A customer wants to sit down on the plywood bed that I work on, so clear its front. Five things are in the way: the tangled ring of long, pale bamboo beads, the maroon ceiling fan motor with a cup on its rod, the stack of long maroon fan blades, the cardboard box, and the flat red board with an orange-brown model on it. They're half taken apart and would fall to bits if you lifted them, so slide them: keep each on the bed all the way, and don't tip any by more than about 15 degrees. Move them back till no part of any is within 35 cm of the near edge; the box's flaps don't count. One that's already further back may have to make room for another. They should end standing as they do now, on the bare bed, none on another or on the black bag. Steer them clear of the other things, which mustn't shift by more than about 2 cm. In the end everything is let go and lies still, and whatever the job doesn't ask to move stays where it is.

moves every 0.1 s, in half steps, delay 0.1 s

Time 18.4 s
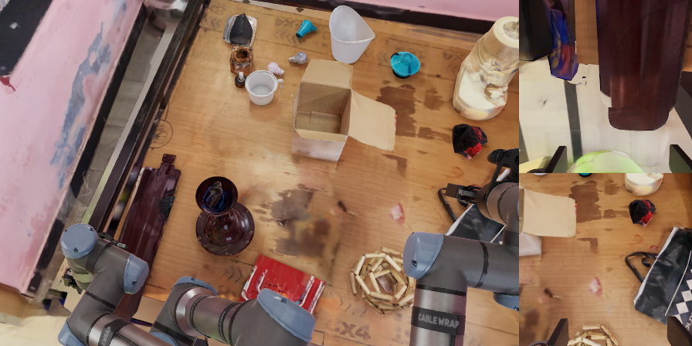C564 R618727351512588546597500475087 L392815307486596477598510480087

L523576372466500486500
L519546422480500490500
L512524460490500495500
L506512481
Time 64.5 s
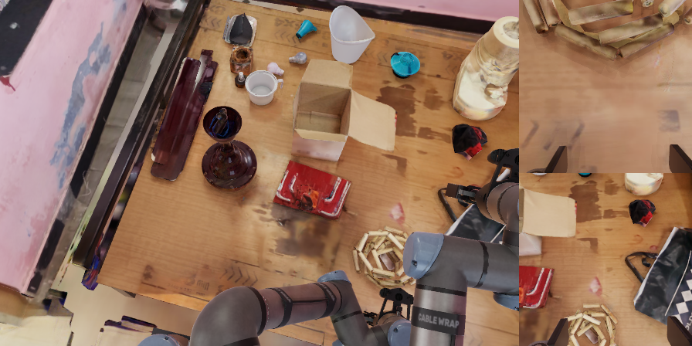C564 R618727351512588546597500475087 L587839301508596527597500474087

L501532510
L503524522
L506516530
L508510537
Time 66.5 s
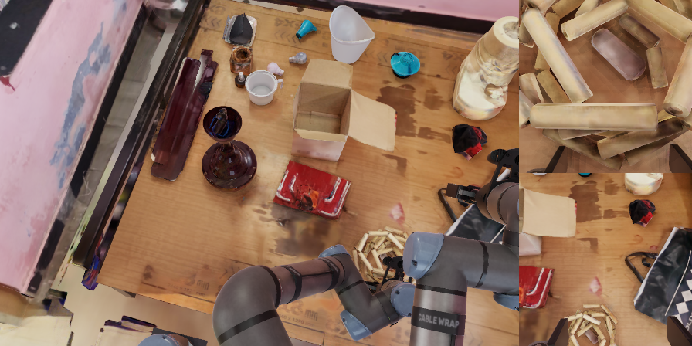C564 R618727351512588546597500475087 L593843323508596527597500474087

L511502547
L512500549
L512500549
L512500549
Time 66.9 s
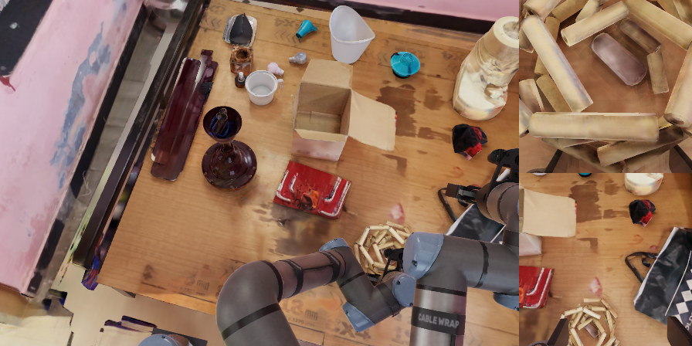C564 R618727351512588546597500475087 L595844329508596527597500474087

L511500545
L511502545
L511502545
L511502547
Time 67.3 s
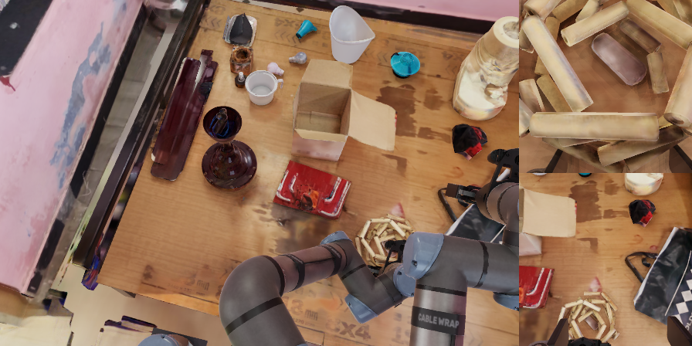C564 R618727351512588546597500475087 L596844334508596527597500474087

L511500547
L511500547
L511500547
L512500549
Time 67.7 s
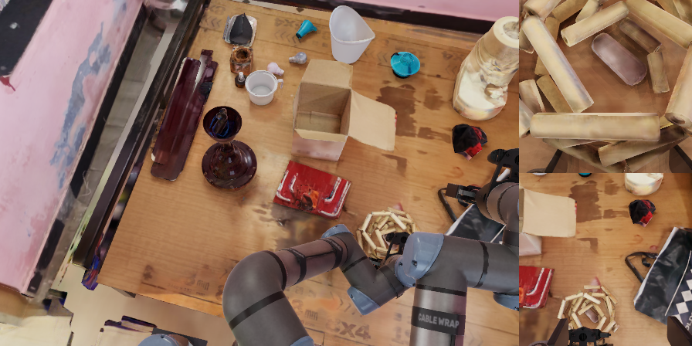C564 R618727351512588546597500475087 L597844340508596527597500474087

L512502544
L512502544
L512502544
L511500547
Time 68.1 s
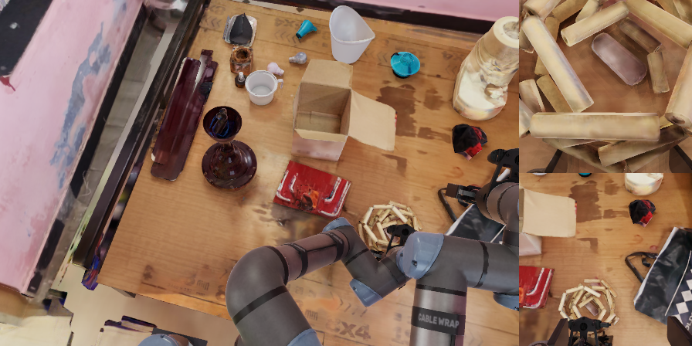C564 R618727351512588546597500475087 L599844346508596527597500474087

L511500547
L512500549
L512500549
L512502549
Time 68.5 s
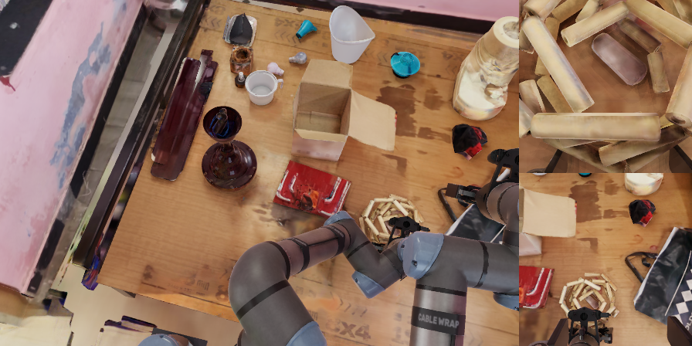C564 R618727351512588546597500475087 L601844351507596527597500474087

L511502545
L511502545
L511502545
L511500547
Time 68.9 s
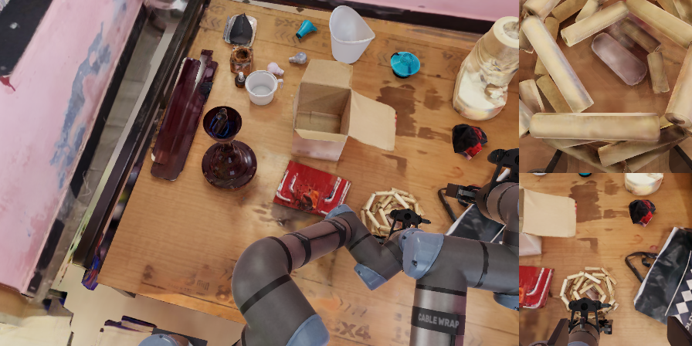C564 R618727351512588546597500475087 L602844357507596527597500474087

L511500547
L511500547
L511500547
L512502549
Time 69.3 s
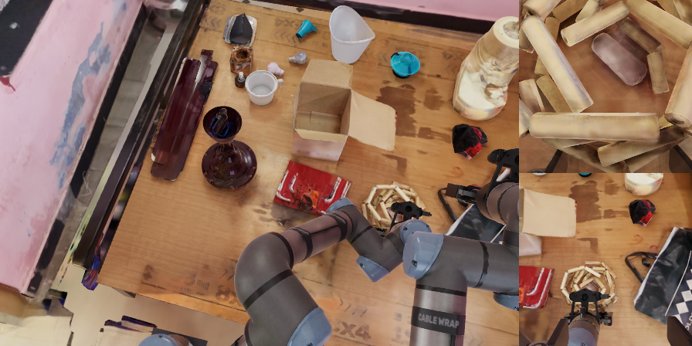C564 R618727351512588546597500475087 L604844362507596527597500474087

L508502537
L506502525
L502502514
L499498496
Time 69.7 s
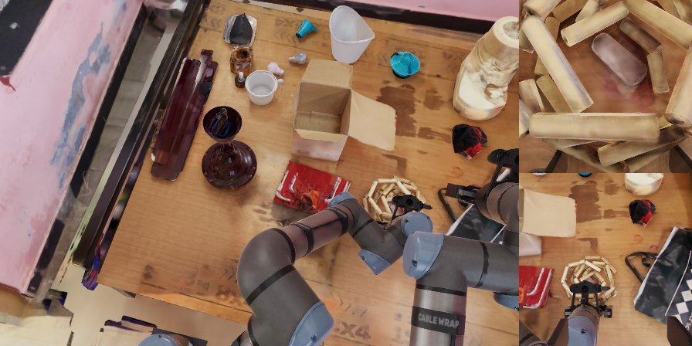C564 R618727351512588546597500475087 L605844367507596527597500474087

L494494483
L492492475
L492480475
L496468480
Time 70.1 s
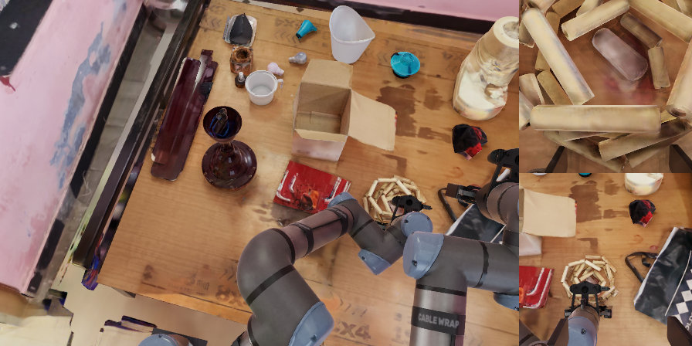C564 R618727351512588546597500475087 L604844366507596526597500474087

L495460485
L496458489
L497454491
L497452491
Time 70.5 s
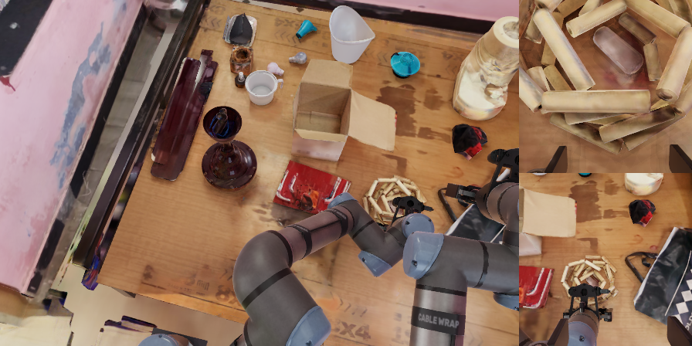C564 R618727351512588546597500475087 L604840364507596526597500474087

L498450492
L498454494
L499466496
L499476498
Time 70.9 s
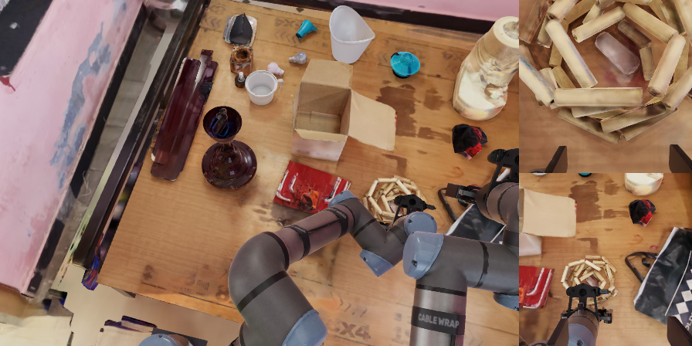C564 R618727351512588546597500475087 L604835363507596526597500474087

L499486498
L499490498
L499494498
L500494500
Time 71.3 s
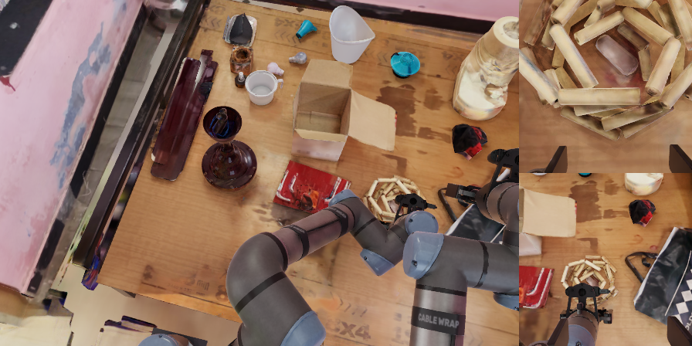C564 R618727351512588546597500475087 L603833363507596526597500474087

L500496500
L500496500
hold
L500496500
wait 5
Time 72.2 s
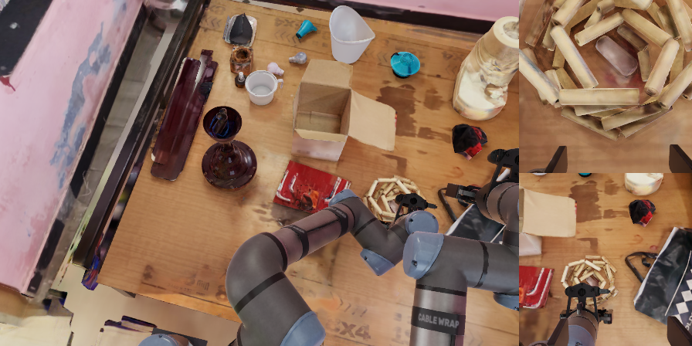C564 R618727351512588546597500475087 L604832363507596526597500474087

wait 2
L492486496
L471444488504504499500
L439388476506510498500
L403334460509516497500
L367296443511520496500
L387334451509516497500
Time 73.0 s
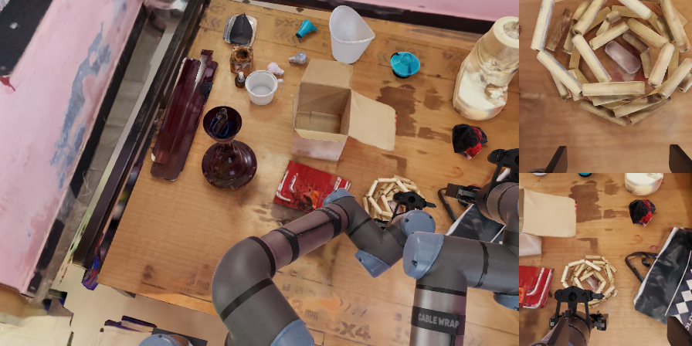C564 R618727351512588546597500475087 L598820361509595528596499471087

L371332439511518496500
L366346432511518496500
L366358431511518496500
L385388439509516497500
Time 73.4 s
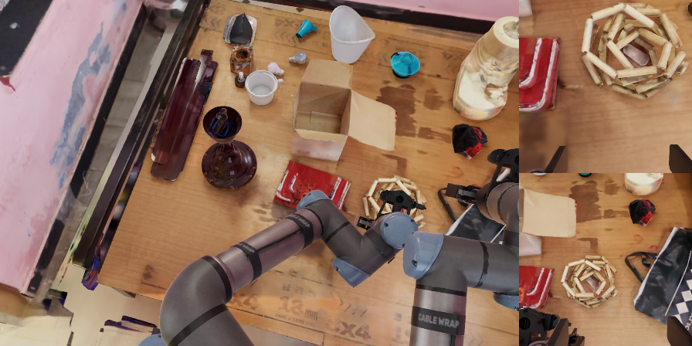C564 R618727351512588546597500475087 L582799354513594532593499463087

L418426455506510498500
L451458472504506499500
L474480485
L487492492
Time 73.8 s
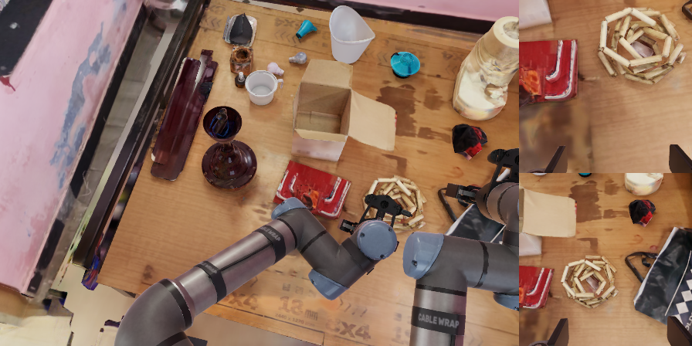C564 R618727351512588546597500475087 L571788348516593534591499459087

L492498496
L496502499
hold
hold
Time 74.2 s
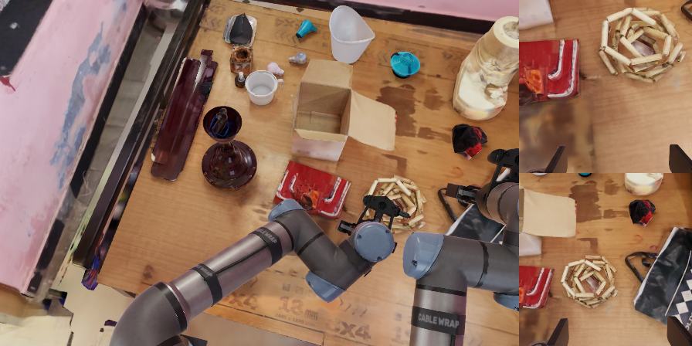C564 R618727351512588546597500475087 L570787347516592534591499458087

hold
hold
hold
hold
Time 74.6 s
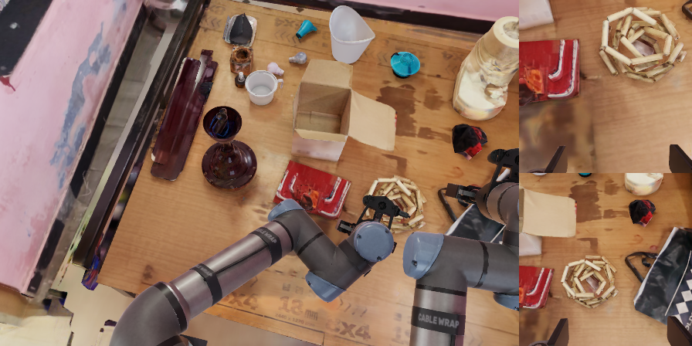C564 R618727351512588546597500475087 L570787347516592534591500458087

hold
hold
hold
hold
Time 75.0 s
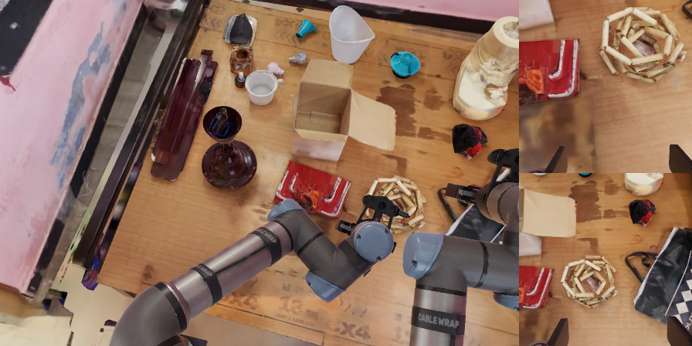C564 R618727351512588546597500475087 L570787347516592534591500458087

hold
hold
hold
hold
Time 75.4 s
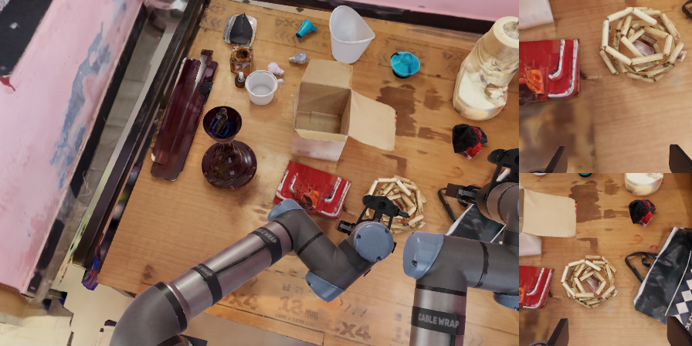C564 R618727351512588546597500475087 L570787347516592534591500458087

done
